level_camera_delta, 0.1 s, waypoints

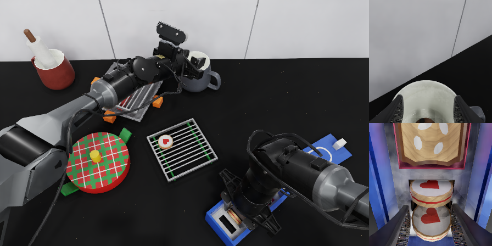R 110 592 169, -12 99 -6, 62 2 -78, 36. L 24 521 556, 59 42 69, 77 -6 -63, 47. Camera 628, 0 83 56, 100 0 0

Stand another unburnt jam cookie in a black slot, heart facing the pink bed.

R504502502493499509498 L501501500500500500499
